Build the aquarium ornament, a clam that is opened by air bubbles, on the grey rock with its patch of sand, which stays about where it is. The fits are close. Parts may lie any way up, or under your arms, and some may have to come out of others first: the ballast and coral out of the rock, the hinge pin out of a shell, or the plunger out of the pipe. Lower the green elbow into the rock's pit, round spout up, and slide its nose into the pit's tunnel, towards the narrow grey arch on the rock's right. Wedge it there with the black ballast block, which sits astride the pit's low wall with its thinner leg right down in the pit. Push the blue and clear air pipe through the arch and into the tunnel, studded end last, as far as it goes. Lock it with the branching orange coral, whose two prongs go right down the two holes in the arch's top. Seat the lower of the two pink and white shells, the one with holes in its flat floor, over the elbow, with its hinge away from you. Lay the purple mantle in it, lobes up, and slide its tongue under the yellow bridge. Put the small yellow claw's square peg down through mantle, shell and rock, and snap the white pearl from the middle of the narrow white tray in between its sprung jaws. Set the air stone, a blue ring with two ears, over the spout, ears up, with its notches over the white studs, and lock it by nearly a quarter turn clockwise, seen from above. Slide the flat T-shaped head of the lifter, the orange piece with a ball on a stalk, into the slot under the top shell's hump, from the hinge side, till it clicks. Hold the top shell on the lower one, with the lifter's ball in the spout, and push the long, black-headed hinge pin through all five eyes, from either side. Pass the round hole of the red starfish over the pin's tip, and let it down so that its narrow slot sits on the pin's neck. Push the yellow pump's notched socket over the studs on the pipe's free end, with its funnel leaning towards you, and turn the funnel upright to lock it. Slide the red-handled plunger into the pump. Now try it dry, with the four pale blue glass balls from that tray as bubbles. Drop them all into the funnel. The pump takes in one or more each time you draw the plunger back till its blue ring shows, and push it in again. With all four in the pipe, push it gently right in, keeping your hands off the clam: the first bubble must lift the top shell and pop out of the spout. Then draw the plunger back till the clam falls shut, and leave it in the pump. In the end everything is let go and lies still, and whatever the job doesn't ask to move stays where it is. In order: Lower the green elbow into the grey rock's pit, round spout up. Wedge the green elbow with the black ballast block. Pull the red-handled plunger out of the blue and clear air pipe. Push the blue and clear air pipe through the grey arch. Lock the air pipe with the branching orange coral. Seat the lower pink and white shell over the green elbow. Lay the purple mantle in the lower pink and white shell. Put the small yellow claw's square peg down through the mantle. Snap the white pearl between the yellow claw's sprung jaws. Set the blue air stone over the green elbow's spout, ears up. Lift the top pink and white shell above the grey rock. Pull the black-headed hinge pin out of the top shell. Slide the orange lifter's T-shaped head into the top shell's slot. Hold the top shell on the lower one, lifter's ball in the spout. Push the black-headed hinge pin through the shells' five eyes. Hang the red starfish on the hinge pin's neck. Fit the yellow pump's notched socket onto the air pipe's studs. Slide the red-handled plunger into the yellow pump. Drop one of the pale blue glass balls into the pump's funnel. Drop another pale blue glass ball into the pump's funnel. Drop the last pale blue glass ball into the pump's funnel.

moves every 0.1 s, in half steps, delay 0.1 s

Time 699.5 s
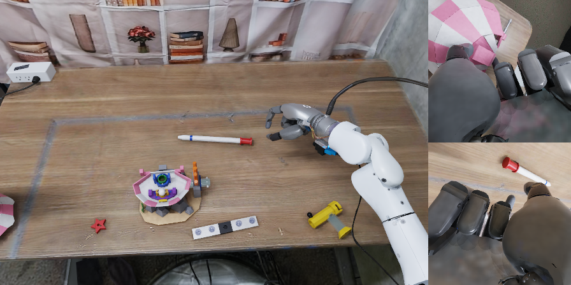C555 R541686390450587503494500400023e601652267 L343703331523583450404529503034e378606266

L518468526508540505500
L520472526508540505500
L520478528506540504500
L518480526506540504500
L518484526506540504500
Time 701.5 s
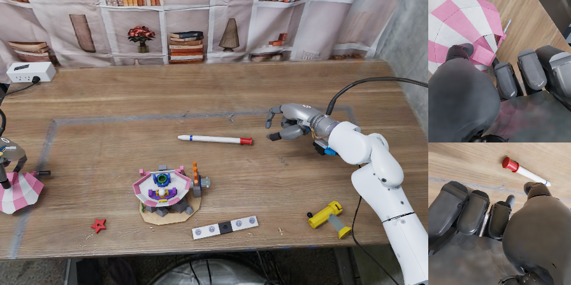C555 R541686390450587503494500400023e601652267 L360699357452584473486523596034e378614255

L507512515496512498500
L505512512496510498500
L503510510496510500500e510520521
L503508512498510500500e512520519
L505506514498508498500
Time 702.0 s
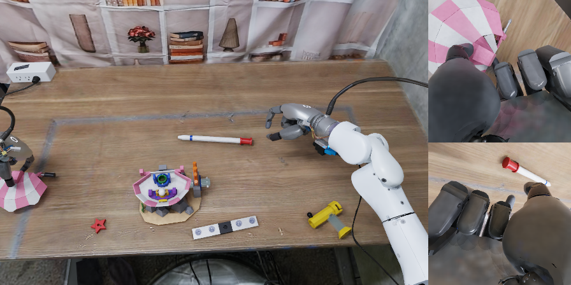C555 R541686390450587503494500400023e601652267 L361703360449582475497528596034e380618261

L501504512498508498500
L501502508
hold
hold
hold
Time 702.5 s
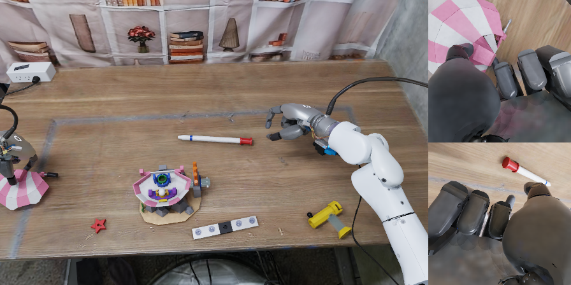C555 R541686390450587503494500400023e601652267 L362704362449583476502529596034e382619264

hold
L500506502
L500512502
L502516500
L500514500500498502500
L500514500
L502516500
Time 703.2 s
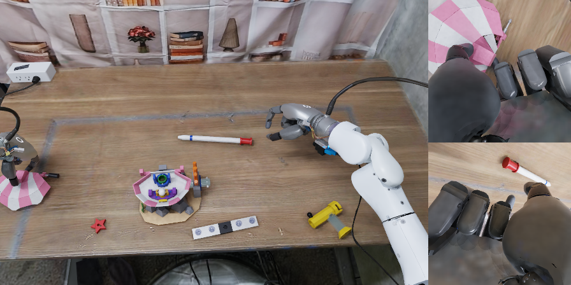C555 R541686390450587503494500400023e601652267 L361706362449582476501528596034e382621265

L502512500
L500506500
hold
hold
hold
